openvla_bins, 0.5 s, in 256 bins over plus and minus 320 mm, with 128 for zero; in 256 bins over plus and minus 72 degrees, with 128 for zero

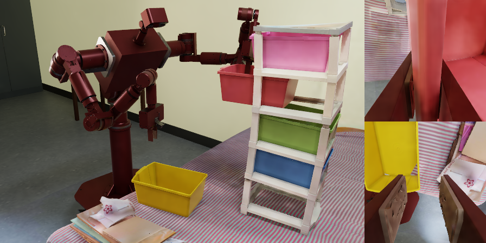R -134 71 1520, 0 94 35, -44 31 -84, 26. L 329 -250 1687, -14 99 6, -51 -2 -86, 9. Camera 1000, 0 -94 -34

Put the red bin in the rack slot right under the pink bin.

128 128 128 128 128 128 88 137 130 122 128 128 128 0
